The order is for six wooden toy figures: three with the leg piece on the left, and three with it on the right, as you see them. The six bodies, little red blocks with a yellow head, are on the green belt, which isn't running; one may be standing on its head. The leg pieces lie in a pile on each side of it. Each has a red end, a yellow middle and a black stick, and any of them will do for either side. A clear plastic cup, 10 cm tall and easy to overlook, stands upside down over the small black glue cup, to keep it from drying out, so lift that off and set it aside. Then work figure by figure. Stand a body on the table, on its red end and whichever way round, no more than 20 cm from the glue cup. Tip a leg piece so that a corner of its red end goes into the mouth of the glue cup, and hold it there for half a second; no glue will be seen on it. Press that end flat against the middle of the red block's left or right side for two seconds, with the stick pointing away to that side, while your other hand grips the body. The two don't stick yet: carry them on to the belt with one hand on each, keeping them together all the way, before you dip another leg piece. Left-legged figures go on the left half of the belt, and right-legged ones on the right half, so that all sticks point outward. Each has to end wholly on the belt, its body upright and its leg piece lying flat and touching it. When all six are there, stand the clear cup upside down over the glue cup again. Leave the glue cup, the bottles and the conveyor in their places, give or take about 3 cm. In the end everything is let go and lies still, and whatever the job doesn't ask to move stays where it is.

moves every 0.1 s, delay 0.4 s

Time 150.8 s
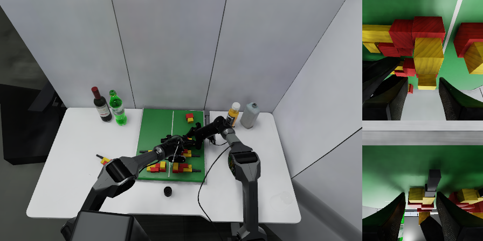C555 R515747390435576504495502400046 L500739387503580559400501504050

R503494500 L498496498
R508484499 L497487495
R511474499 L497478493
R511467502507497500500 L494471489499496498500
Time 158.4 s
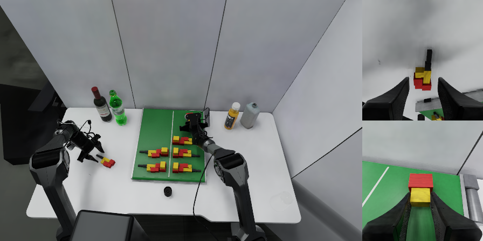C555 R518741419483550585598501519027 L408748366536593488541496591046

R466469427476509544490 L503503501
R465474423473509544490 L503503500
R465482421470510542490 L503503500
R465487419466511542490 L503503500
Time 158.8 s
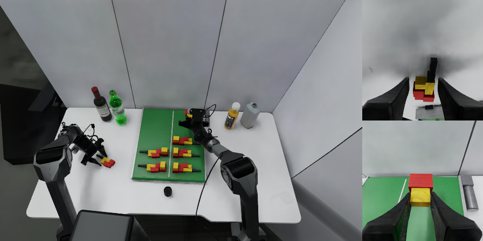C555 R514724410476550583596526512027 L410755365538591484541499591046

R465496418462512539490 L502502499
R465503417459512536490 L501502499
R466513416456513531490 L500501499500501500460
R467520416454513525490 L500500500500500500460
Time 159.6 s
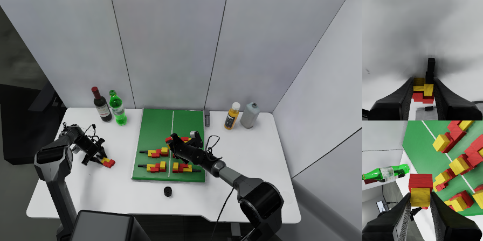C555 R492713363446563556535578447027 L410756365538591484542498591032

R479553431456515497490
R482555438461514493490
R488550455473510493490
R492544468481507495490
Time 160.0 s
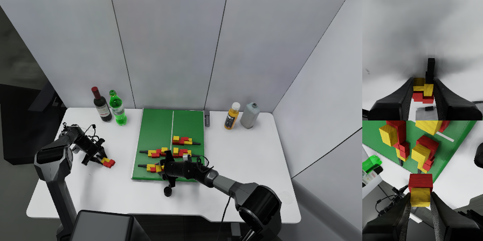C555 R482723340441575531511546412027 L410756365538591484542498591032

R497532482490503497490
R499523490495501498490
R501514494
R502509494
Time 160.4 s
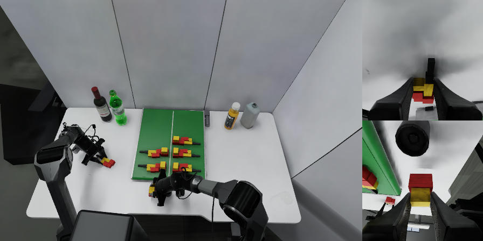C555 R476740323448585509498510400027 L410756365538591484542498591032

R502506494
R502505494
R502505493
R503505494
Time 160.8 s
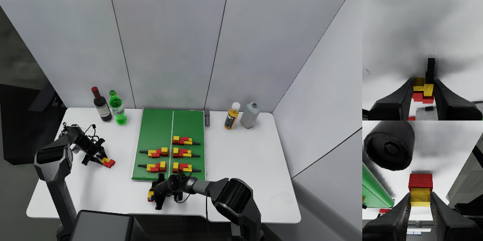C555 R475746321449586506496505400027 L410756365538591484542498591032

R502503496499500500518
R501502498499500500518
R501501499499500500515
hold
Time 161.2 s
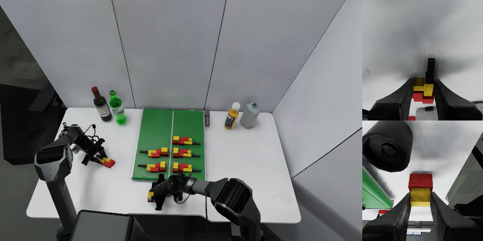C555 R475747321450586505496504400027 L410756365538591484542498591032

hold
hold
hold
hold
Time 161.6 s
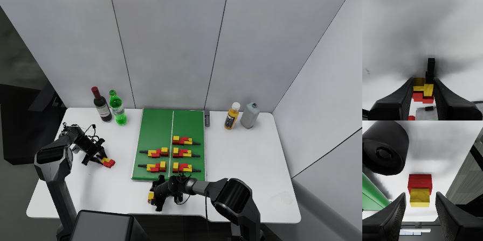C555 R475748320450586505496503400044 L410756365538591484542498591032

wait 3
R501497500
R502494500
R505483500
R508472499
R510466498503493498500
R510467496507486495500
R505475496514473490500
R500482497520464486500
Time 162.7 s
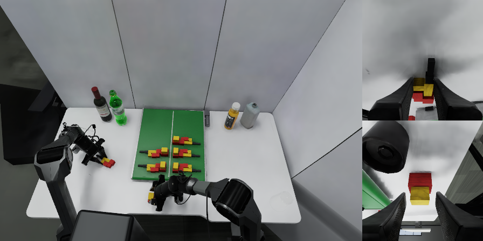C555 R475745320450586505496503400044 L410756365538591484542498591032

R497489497524457482500
R497494496527455479500
R498498497528455477500
R498498498529455475500
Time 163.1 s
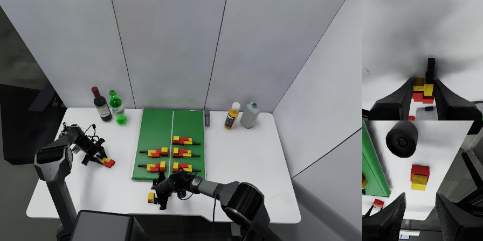C555 R478737319455589503515511402044 L410756365538591484542498591032

R498497500531457474500
R497497502532458473500
R497496503532461473500
R496495504532463473500
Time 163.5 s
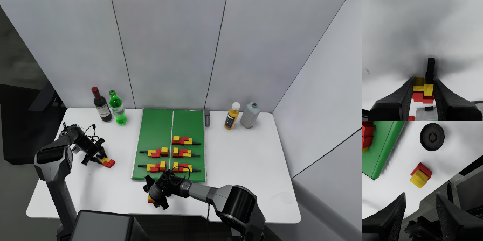C555 R475735316473596510563526427044 L410756365538591484542498591032

R496494505526472478500
R496493505521479484500
R497492505513489491500
R498493505507494496500
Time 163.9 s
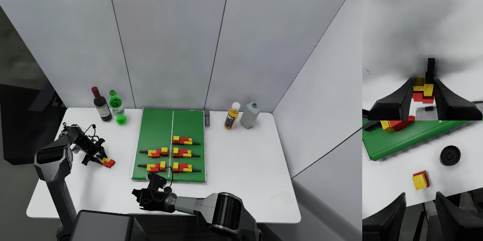C555 R473736314492594532595517473044 L410756365538591484542498591032

R498493505504498499500
R498494504503499500500
R498494504
R498494504
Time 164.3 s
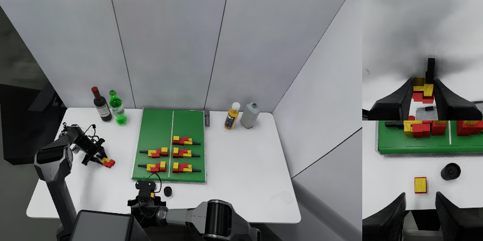C555 R473736314499588548600502497044 L410756365538591484542498591032

R498495503
R499497501
R500498500
hold
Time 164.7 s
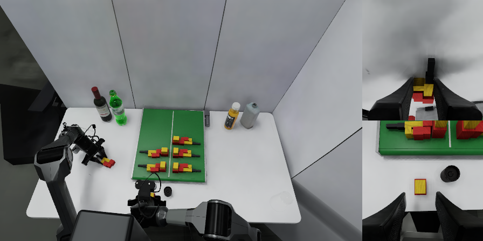C555 R473735314500587550600501498044 L410756365538591484542498591032

hold
hold
L500495500
L500489500
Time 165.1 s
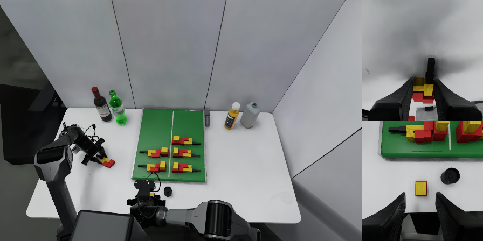C555 R472735315500586551600501499044 L410756365538591484542498591032

L503477499502501502490
L505464498504502503490
L521460492504511507490
L534463485503520510490
L553471477503533514490
L563477473503541516490
L568481471504547517490
L567483472506548517490
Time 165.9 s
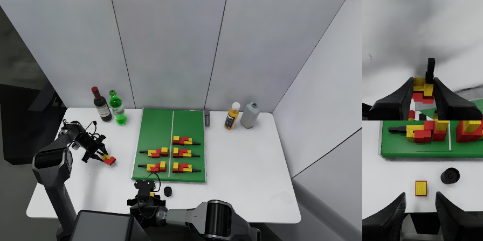C555 R472735315500586551600501499044 L415746366533593488548495588032

L566484473509548517490
L566485474511548517490
L567486476513548516490
L569486478515547514490
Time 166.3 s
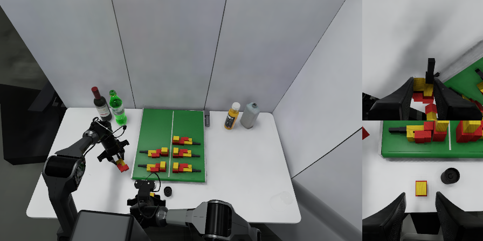C555 R472734315499586551600502499044 L438739357511598482583501556032

R500507502 L571485481517545512490
R500514505 L573487482519543511490
R500524508 L570490483519539510490
R498534510 L568491484519536509490
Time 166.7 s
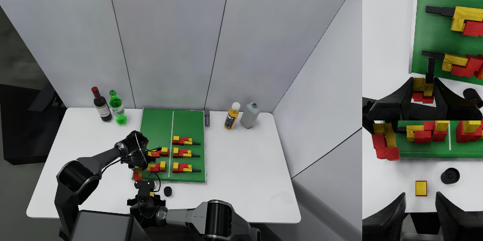C555 R472734315499586551600502499044 L462736346487599494599513502032

R498535510 L552492489516526506490
R498531509 L538493493512518504490
R499520506 L518493500508508502490
R499512503 L507494504505503501490
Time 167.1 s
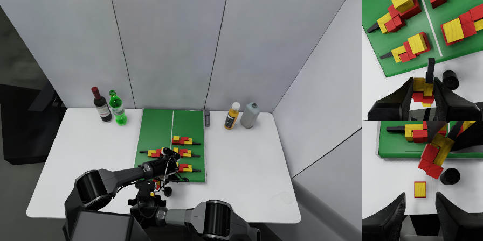C555 R473737316500586552600501498044 L487734336482596521587526457032

R499508502 L500494506503500501490
R499507501 L500494506503499501490
R500507501 L500494506
R500506501 L499494506
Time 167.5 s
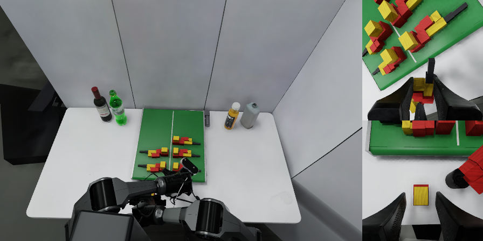C555 R472745318500586551600501499044 L499734332485593535575534443032

R500505501499500500460 L499496504
R500503501499500500460 L500497503
R500502500500500500471 L500498501
R500501500500500500480
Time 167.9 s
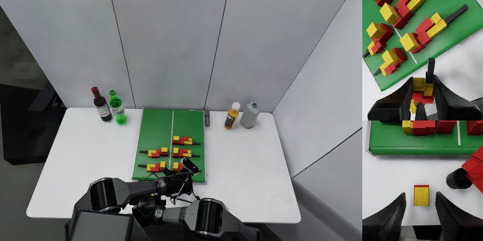C555 R472745318499586551600502499044 L499733332484592536574535443032

R500501500500500500480
R500501500500500500480
hold
hold
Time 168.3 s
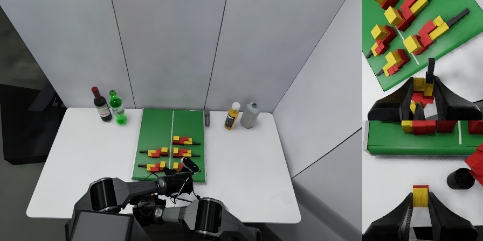C555 R472746318499586551600502499021 L499732333484591537575536444032

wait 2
L500504500
L500507500499499501490
L500514500
L501519501499499502490
L501518501
L501516501
L502511501
L501508501
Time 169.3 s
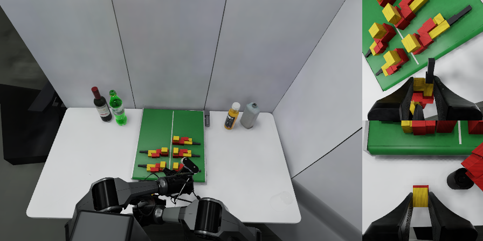C555 R472746318499586551600502499021 L499734333482591537575537445032

L500505501
L500504501
L500504501
L500504501
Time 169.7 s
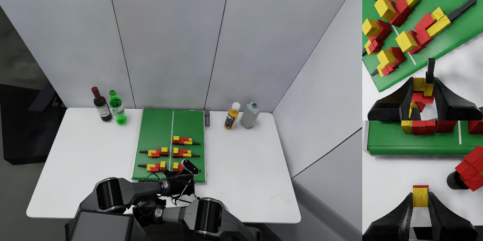C555 R472746318499586551600502499021 L499738333481591537575538445032

L500503501
L499502501
hold
hold
